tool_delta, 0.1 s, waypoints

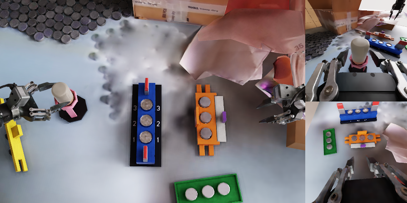R 303 864 278, -50 87 -3, -6 0 100, 41. L -261 869 341, 79 38 48, 52 0 -85, 66. Camera 1002, 0 94 34, 100 0 0

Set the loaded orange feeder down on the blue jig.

R500500499500500500501 L516503444500500500501
